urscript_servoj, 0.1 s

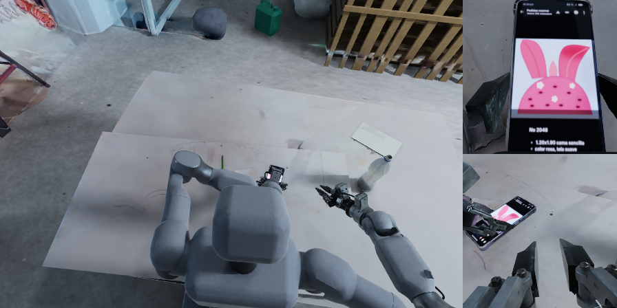R joints 22 -27 -72 124 69 -10 -24, 398 -329 171, 69 49 -53, 58 -82 0, 24. L joints -17 -85 73 -100 -122 -1 -77, 484 -145 45, 63 -15 -76, -23 -97 0, 78. Camera -164 33 1245, 55 3 -84, 9 -100 2
servoj([0.3817, -0.4644, -1.2593, 2.1618, 1.1959, -0.1783, -0.4221]) # right
rq_move(184) # right
servoj([-0.3052, -1.4818, 1.2759, -1.7407, -2.1315, -0.0235, -1.3496]) # left
rq_move(29) # left

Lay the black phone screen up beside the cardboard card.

rq_move(187) # right
servoj([-0.2729, -1.5329, 1.2977, -1.6864, -2.1100, -0.0392, -1.3440]) # left
rq_move(77) # left
